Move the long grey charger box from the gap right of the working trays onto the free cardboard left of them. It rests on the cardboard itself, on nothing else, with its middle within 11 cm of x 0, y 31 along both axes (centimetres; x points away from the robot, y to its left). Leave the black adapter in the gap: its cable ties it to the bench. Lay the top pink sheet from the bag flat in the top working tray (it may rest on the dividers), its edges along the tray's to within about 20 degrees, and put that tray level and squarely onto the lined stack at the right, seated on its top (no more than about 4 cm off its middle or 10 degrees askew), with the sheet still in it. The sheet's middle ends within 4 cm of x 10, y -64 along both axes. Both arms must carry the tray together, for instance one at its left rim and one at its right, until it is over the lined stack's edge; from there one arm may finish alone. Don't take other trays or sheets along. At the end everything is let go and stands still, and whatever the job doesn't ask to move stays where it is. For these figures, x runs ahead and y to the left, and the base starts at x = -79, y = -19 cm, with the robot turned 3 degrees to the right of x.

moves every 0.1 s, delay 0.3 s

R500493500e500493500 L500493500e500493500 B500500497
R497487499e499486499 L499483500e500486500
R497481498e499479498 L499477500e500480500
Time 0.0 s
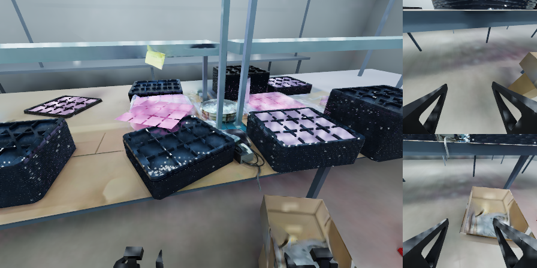C531 R578658325500536593600497501090e571648166 L455658326502535594600499498089e459649167 E500531

R499478499e499477499 L499475500e500477500
R499478499e499476499 L499474500e500477500
R499478499e499476499 L500474501e500477500
R498477499e499476499 L500475500e500477500
R498477499e499476499 L499475500e500476500
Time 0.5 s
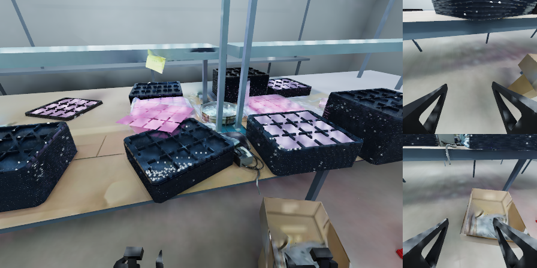C531 R579655325500536593600497501090e572646167 L457655327502535594600499498089e460646168 E500531

R498478498e499476498 L499474500e500476500
R499477499e499476499 L499474501e500476500
R499477499e499476499 L500474500e500476500
R498477499e499476499 L500475500e500476500
R498477499e499476499 L500475500e500477500
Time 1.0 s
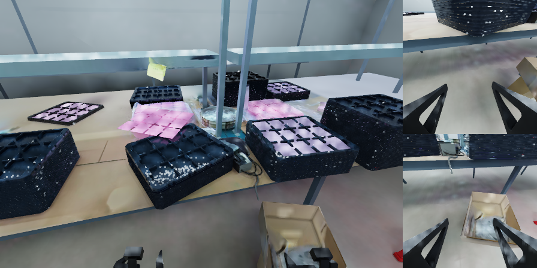C532 R581657323500536593600497501090e576648164 L459657323501535594600499499089e464648164 E500531

R498477499e499476499 L499475500e500477500
R499477499e499476499 L499475500e500477500
R499477499e499476499 L500474501e500477500
R498478499e499476498 L500474501e500476500
R498477499e499476499 L499474500e500476500
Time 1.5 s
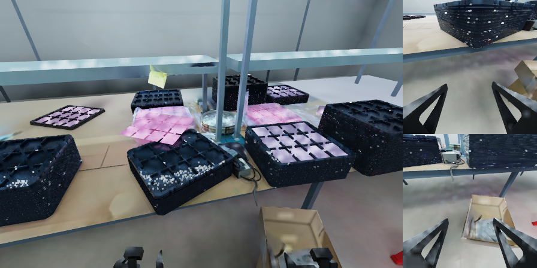C530 R577658324500536593600497501090e571649165 L454658324501535594600499499089e459649165 E500531

R499477499e499476499 L499474500e499476500
R499477499e499476499 L499475500e499477500
R498477499e499476499 L500475500e500477500
R498477499e499476499 L500475500e500477500
R498478499e499476499 L499475500e500476500
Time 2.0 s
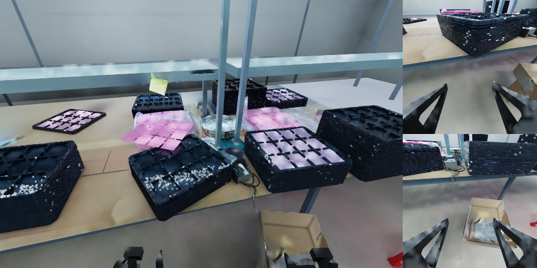C531 R573658325500536593600497501090e567649166 L451658326501535594600499499089e456649167 E500531

R499478499e499476499 L499475500e500476500
R498477499e499476499 L499475500e500477500
R498477499e499476499 L500474501e500477500
R499477499e499476499 L500474501e500477500
R499477499e499476499 L500475500e500476500
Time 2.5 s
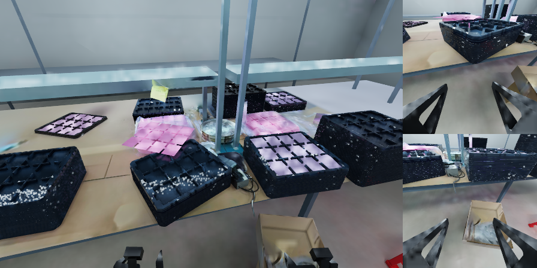C531 R579655326500536593600497501090e574646167 L457655327501535594600499499089e462646168 E500531

R498477499e499476499 L499475500e500476500
R498477499e499476499 L500476500e500476500
R498477499e499476499 L500476500e500477500
R498477499e499476499 L500475500e500476500
R499477499e499476499 L499475500e500477500
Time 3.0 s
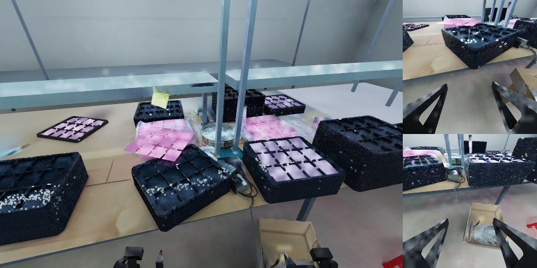C531 R577657326500536593600497501090e571647167 L455656327501535594600499499089e459648167 E500531

R499477499e499476499 L499475500e500476500
R498477499e499476499 L500475500e500477500
R498477499e499476499 L500475500e500476500
R499477499e499476499 L500475500e500477500
R499477499e499476499 L499475500e500476500
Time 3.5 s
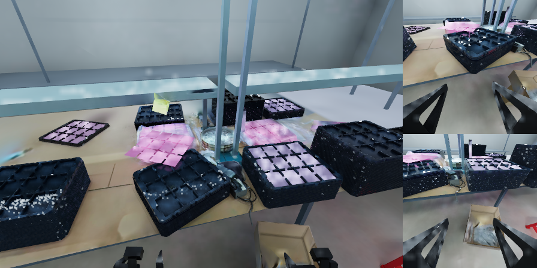C531 R581655325500536593600497501090e575645166 L459654326502535594600499499089e463645167 E500531

R498477499e499476499 L499475500e500477500
R498477499e499476499 L500475500e500477500
R499477499e499476499 L500475500e500477500
R499478499e499476499 L500475501e500476500
R498478499e499476499 L499475501e500476500
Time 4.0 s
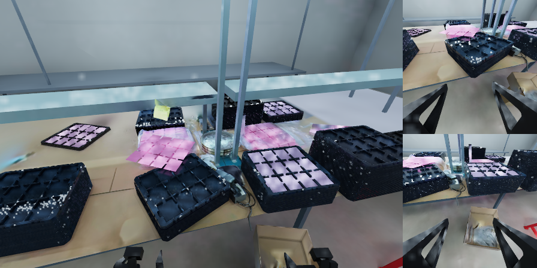C531 R576659324499536593600497502090e572650165 L454659323500535594600499500089e460650164 E500531

R498477499e499476499 L499475500e500476500
R498482499e499481499 L500480500e500481500
R498489499e499488499 L500487500e500489500
R498496499e499493499 L500493500e500494500
R499498499e499495498 L500497500e500496500
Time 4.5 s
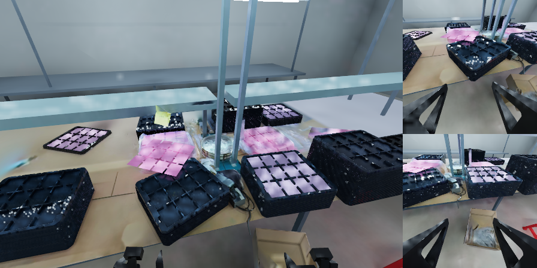C531 R577657326499536593600497503090e574648168 L455656326500535594600499500089e462648167 E500531

R499499499e499495498 L500497500e500496500
R498498499e499495499 L499497500e500496500
R498498499 L499497500
R499499499 L500497500
R499498499 L500497500
R498498499 L499497500
R498499499 L499497500
R499499499 L500497500
R499498499 L500497500
R499498499 L500497500
R498499499 L500497500
R498498499 L500497500
R498498499 L499497500
R499498499 L499497500
R499499499 L500497500
R498498499 L500497500 B504498500
R498498499 L500497500 B509496500
R499499499 L500497500 B514495500
R499499499 L500498500 B517493500
R498498499 B518493500
R498498499 B519492500
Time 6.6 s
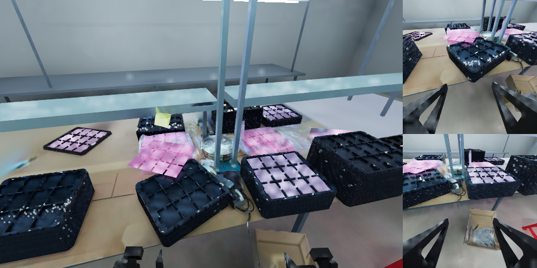C531 R580659328500537593600497502090e574649169 L457657328501535594600499499089e462649169 E500531

R498499499 B519492500
R499498499 L500498500 B519492500
R499498499 B519492500
R499498499 B519493500
R499499499 B519493500
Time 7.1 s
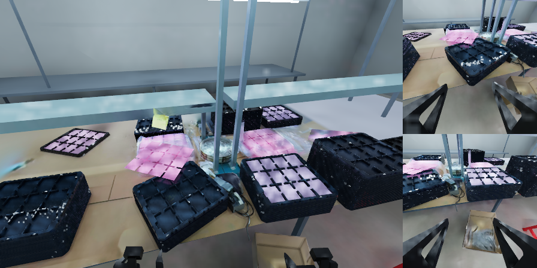C531 R580658327500537593600497501090e574648169 L457656328501535594600499499089e462648169 E500531

R499499499 L500498500 B519493500
R499498499 B519492500
R499498499 B519492500
R499498499 B518492500
R499498499 L500498500 B518492500
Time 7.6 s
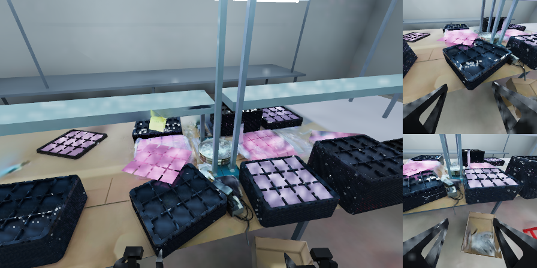C531 R576657330499537593600497502090e571647171 L454655330501535594600499499089e460647171 E500531

R500498500 L500498500 B518493500
R500498500 L500498500 B519493500
R500498500 B519493500
L500498500 B519492500
R500498500 L500498500 B519492500
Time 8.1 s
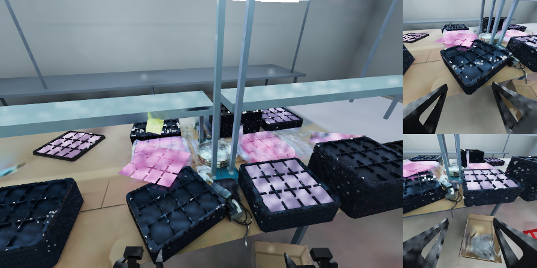C531 R576657324499537593600497502090e571647166 L454655325501535594600499499089e459647166 E500531

R500498500 B519492499
R500498500 B519492500
R500498500 L500498500 B519493500
R499498500 L500498500 B519493500
R499498500 L500498500 B519493500
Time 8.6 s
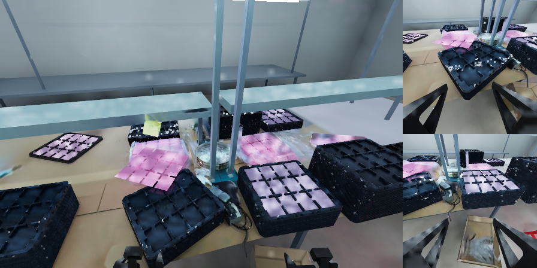C530 R578658328500537593600497501090e573648169 L456656329501535594600499499089e461648170 E500531

R500498500 B518492500
R500498500 L500498500 B518492500
R500498500 B518492500
R500498500 B519492500
R500498500 L500498500 B519493500
